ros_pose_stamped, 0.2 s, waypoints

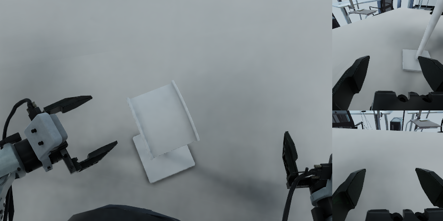R 305 -193 91, 91 31 -27, 31 -95 -5, 82. L 233 151 93, 70 -67 -25, -70 -71 -6, 82. Camera 116 4 691, 27 8 -96, 27 -96 0
right_pose: {position: {x: 0.3051, y: -0.1926, z: 0.0914}, orientation: {x: -0.790, y: -0.109, z: -0.592, w: 0.116}}
right_gripper: {position: 0.0818}
left_pose: {position: {x: 0.2333, y: 0.1511, z: 0.0931}, orientation: {x: 0.725, y: -0.317, z: 0.575, w: 0.209}}
left_gripper: {position: 0.0818}

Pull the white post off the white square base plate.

left_pose: {position: {x: 0.2176, y: 0.0873, z: 0.0735}, orientation: {x: 0.693, y: -0.341, z: 0.575, w: 0.269}}
